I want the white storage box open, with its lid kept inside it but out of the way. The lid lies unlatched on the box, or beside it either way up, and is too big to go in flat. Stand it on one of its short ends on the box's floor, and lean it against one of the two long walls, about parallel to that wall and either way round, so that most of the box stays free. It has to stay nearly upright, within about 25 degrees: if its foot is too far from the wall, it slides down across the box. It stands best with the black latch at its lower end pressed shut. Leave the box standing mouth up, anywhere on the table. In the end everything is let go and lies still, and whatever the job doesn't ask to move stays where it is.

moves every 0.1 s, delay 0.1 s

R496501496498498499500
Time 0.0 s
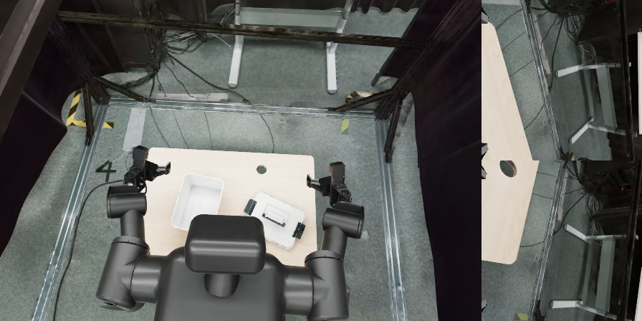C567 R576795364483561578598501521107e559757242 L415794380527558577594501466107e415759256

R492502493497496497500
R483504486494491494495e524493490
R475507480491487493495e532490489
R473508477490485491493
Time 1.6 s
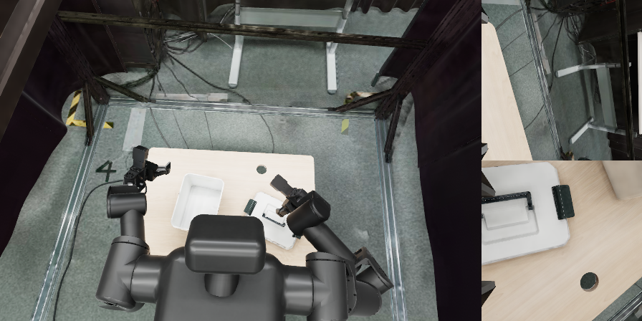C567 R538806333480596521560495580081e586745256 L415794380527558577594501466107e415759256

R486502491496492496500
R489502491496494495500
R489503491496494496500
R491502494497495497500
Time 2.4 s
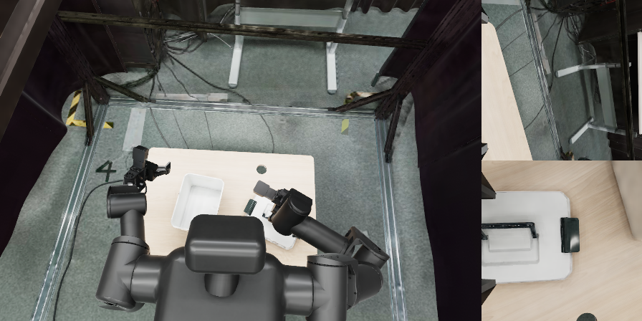C567 R531807328486599510547498588079e586744269 L415794380527558577594501466107e415759256

R493504493497497498500
R494503494498498498500
R497501497
R498502497
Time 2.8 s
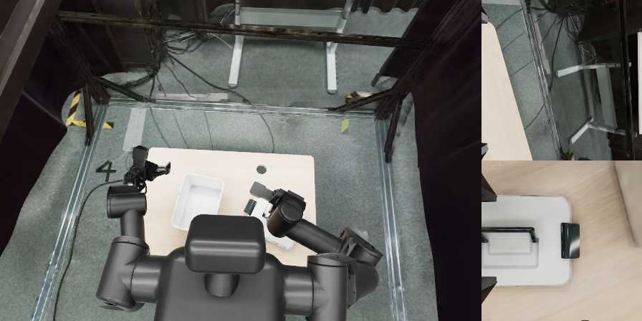C567 R529808326488599507545499590076e584745269 L415794380527558577594501466107e415759256

hold
hold
R499507500
R499513500499500498500
R499522502497500496500
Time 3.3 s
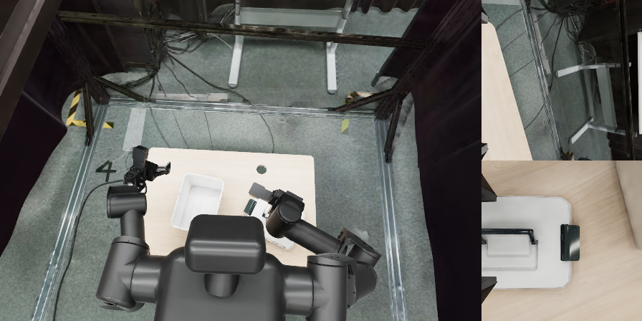C567 R529811326489599506545500589076e581747269 L415794380527558577594501466107e415759256

R499528503497500494500
R499529504498500494500e478512501
R498526503498500495500e478512497
R498521499497501497500
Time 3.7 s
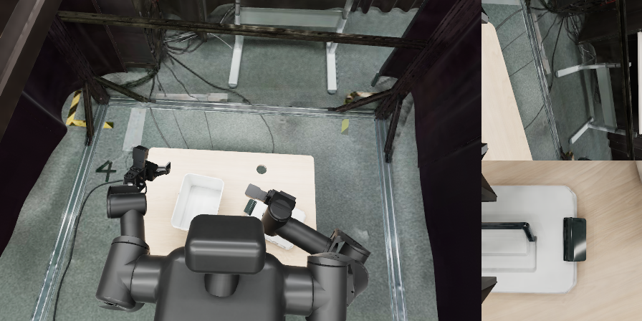C567 R528821327497600502544499590076e575750270 L415794380527558577594501466107e415759256

R500517501498501498500
R500514502499500498500
R500512501
R499509501e489506493
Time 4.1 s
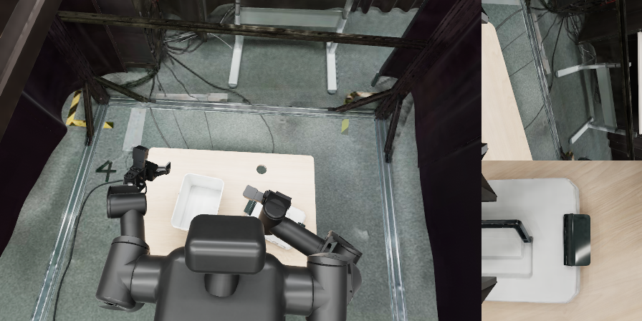C567 R528827328499600500545500589076e571752269 L415794380527558577594501466107e415759256

R500507500500500499491e489507490
R500508498499501499491
R500508499499501500493
R500506501
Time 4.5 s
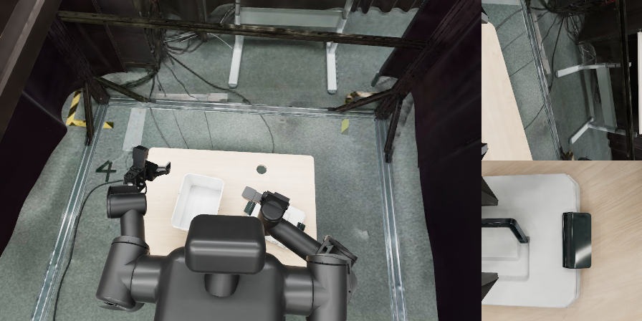C567 R528830328500600500545500589067e567754267 L415794380527558577594501466107e415759256

R500505500
R500506500e492504491
R500504500500500500460e493504491
R500503497499500500460
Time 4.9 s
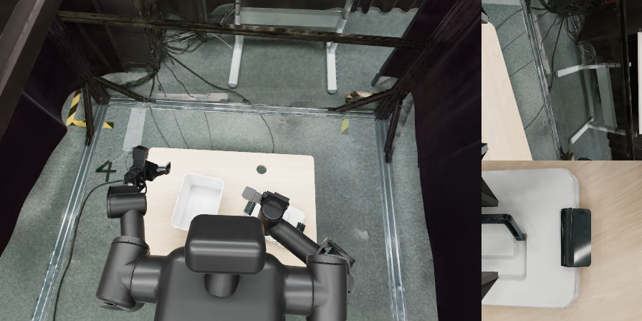C567 R528832328500600500545500589057e566755266 L415794380527558577594501466107e415759256

R501500500500500500460
R500500501501500500463
R500500501501500500474
R500499501500500500489
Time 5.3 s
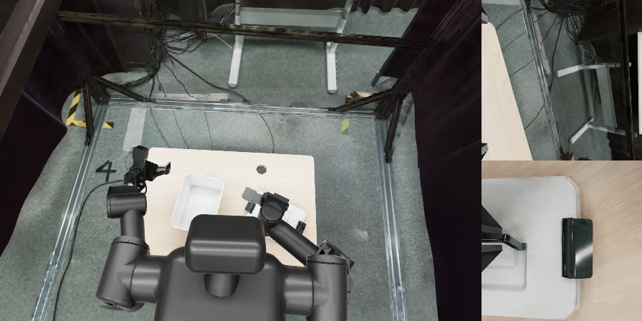C567 R528832327500600500545500589009e565755265 L415794380527558577594501466107e415759256

R500499501500500501492
R500499501500500500492
R501500501500500500492
R500500500
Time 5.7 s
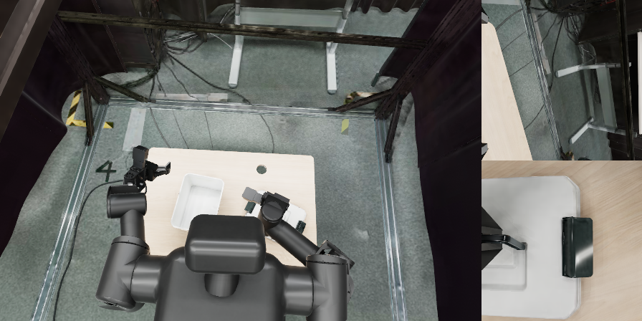C567 R528832327500600500545500589009e566755265 L415794380527558577594501466107e415759255

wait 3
R501495500
R501491500
R499479501501499502492 Le487497498
R498469500502499503492 Le483496497
R495463502503499507492e512498490 L499501498
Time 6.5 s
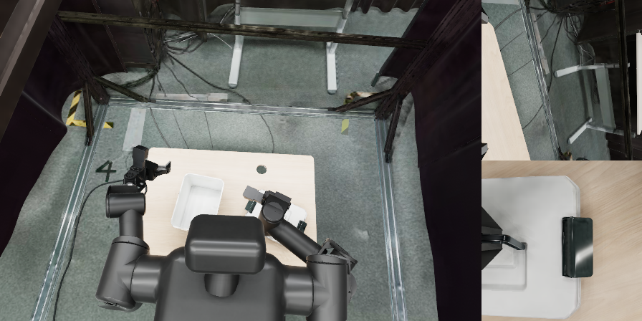C567 R529825327498600500545501589009e568754265 L415794380527558577594501466107e413759255

R491463501504498510492e509499484
R493472499503499509492
R487475500503498509492 Le483495498
R479473501503498510492 Le481494498
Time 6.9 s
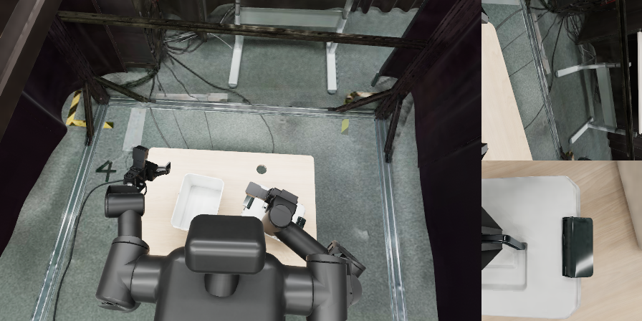C567 R525812328486599505543502590009e572753261 L415794380527558577594501466107e411758255

R476471501503498511492
R474472501503498511492e492504492
R472473502504498511492e489506491
R470474501504498512492
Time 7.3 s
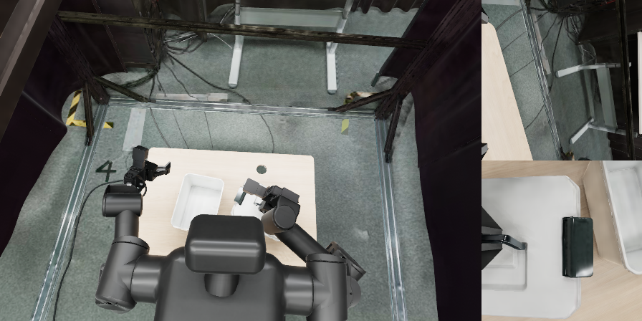C567 R515801329471595509540503592009e570754259 L415794380527558577594501466107e407757255

R470475502504498512492 L497500501e486495499
R469476502504498512492 L495500501e485495499
R470477502504497512492 L493501500
R470478502504497513492 L490501500
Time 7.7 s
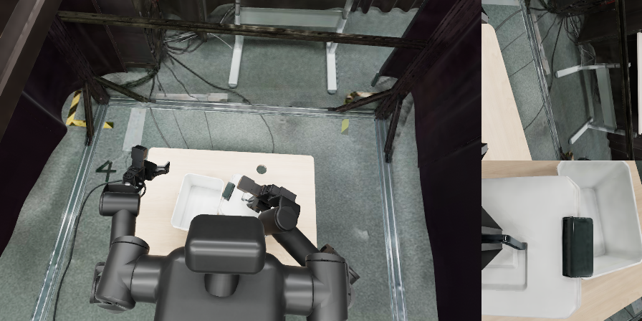C567 R503792330456589513536504593009e565756257 L414794380527558577594501466107e404756255

R470477503504498513492 L485501500
R471478502503499512492 L483500501
R470478502503498512492 L483500501
R469478502504498513492 L482500501
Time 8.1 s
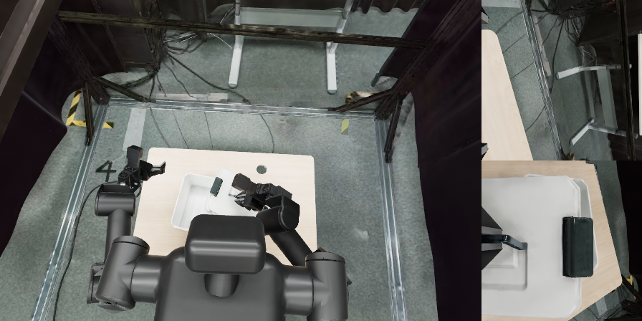C567 R491783332441579516532505595009e559758255 L408794380528558576594501465107e402755255

R471479502504498512492e490502498 L482499502
R471479502504498512492e493501501 L487499502
R470478503504498512492 L491498502
R471478503504498512492 L494498502
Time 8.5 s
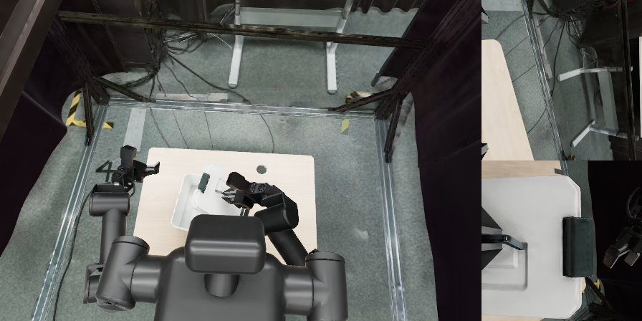C567 R479775333428567519529504596009e554759254 L403795380527559576594501465107e400754255

R469482503504498512492 L496498502
R467485503504498513492e492501499 L498498502
R472489501503498511492e499500503 L499497502
R473495503503497511492 L499497502
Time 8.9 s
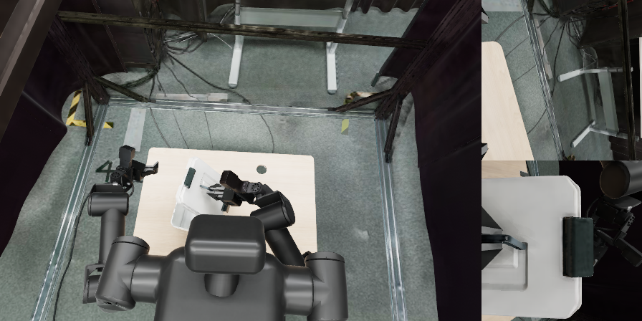C567 R467768335417552520526503597009e549759253 L403794380527558576594501466107e400754255

R468498503504497513492 L498498501
R473501502502499511492e498500500
R478503501501499509492e506500506
R481504501503498507492
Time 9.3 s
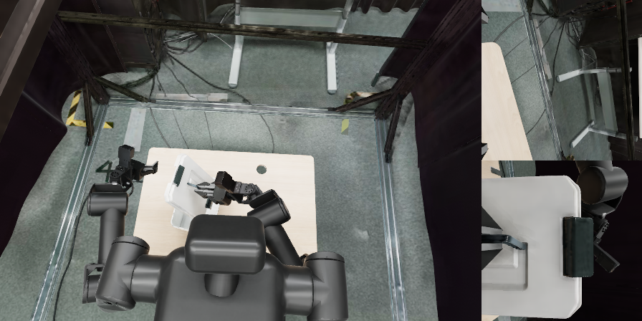C567 R456767337409537520523502597009e547759253 L402794381527558577594501466107e399754256

R483504500502498506492
R485503500501499505492e506499509
R487502500501499505492e511499512
R492502500502498502492
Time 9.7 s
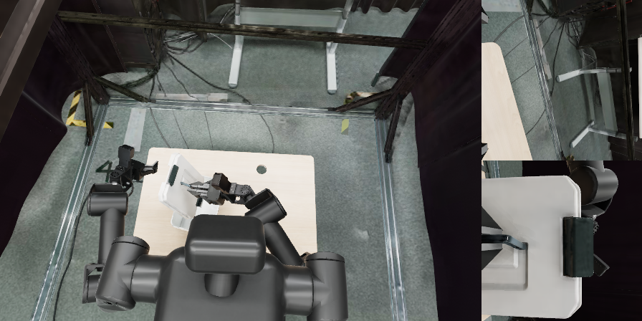C567 R450769337407530520521501598009e549759255 L402794381527558577594501466107e399754256

R492502500501499502492
R491501500501499503492
R491501499501499504492e510498512
R491500499501499503492e514497515
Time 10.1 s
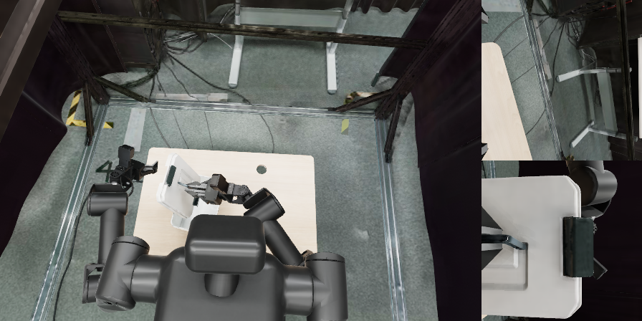C567 R447769338405525519520501598009e550759258 L402794381527558577594501466107e399754256

R495502500
R496499499
hold
R499499499
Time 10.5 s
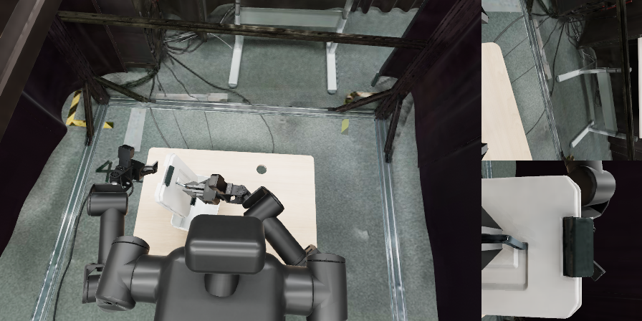C567 R446770338405525519519500598009e553758260 L402794381527558577594501466107e399754256

R499499499
R499499499
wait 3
R499504499
R499508498
R500519495
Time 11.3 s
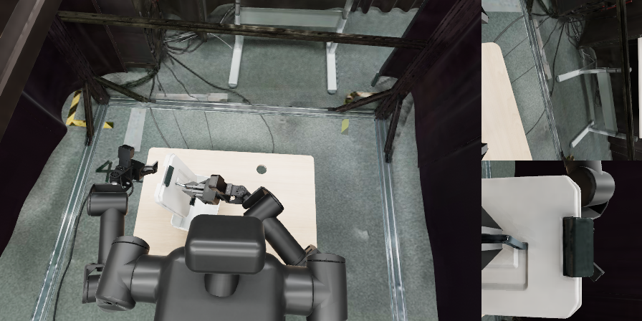C567 R446771338405525519519500598009e554758261 L402794381527558577594501466107e399754256

R500528494500501499492e510498502
R500537494e511498505
R500539496
R500527498
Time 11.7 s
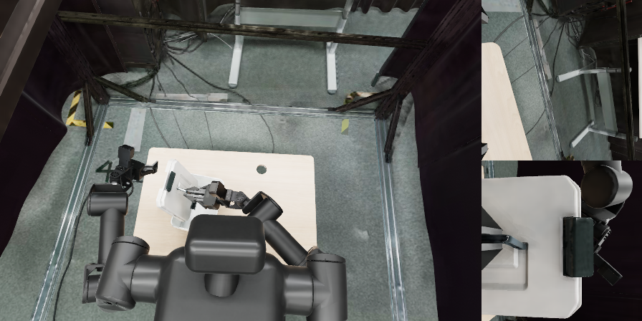C567 R446783336405525520520499598009e555758261 L402794381527558577594501466107e399754256

R500527499
R498529500e498499510
R499530500e500498512
R500525500
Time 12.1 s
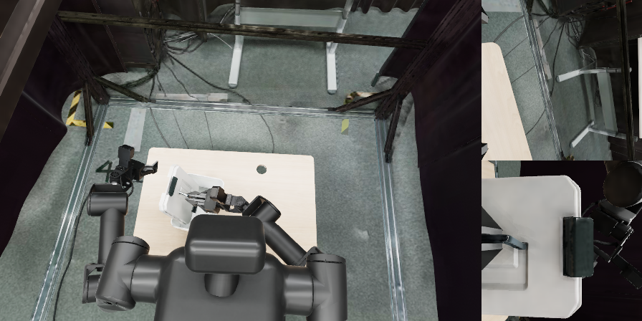C567 R445794335405525520520500598009e554758263 L402794381527558577594501466107e399754256

R500521501
R499520500
R499514500
R498511500e501498510
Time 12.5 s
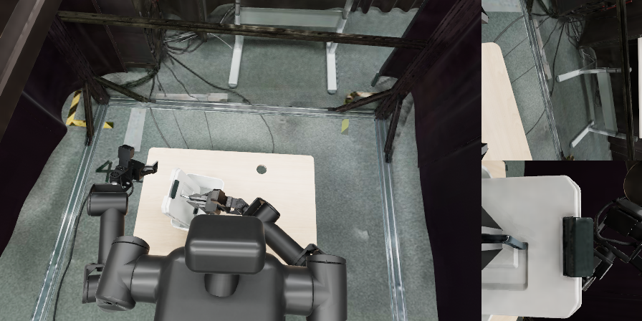C567 R446801336405525520520500598009e553758266 L402794381527558577594501466107e399754256

R498509501e502497512
R499509500
R499507500
R498505500
